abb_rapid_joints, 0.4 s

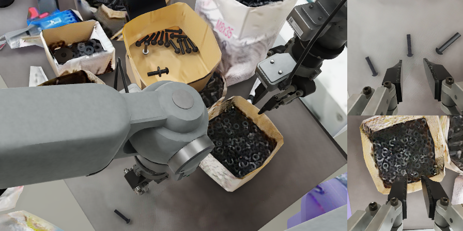R joints -102 -56 41 122 66 -7 -28, 319 -157 127, -3 27 -96, 99 14 1, 20. L joints 157 59 -97 -123 -164 -18 -70, 276 56 40, 0 0 -100, 23 -97 0, 26. Camera 68 187 860, 35 -24 -90, -38 -92 10
T_ROB_R: MoveAbsJ [-102.4,-56.1,40.9,121.6,65.5,-6.6,-27.9], vmax, fine, tool0;
T_ROB_R: g_MoveTo 20.4;
T_ROB_L: MoveAbsJ [157.5,58.5,-97.2,-122.6,-164.1,-17.7,-70.4], vmax, fine, tool0;
T_ROB_L: g_MoveTo 25.6;

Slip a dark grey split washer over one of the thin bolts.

T_ROB_R: MoveAbsJ [-105.2,-54.7,43.8,124.6,73.7,-10.3,-20.0], vmax, fine, tool0;
T_ROB_R: g_MoveTo 22.0;
T_ROB_L: MoveAbsJ [157.5,58.4,-97.2,-122.6,-164.1,-17.6,-70.4], vmax, fine, tool0;
T_ROB_L: g_MoveTo 24.9;
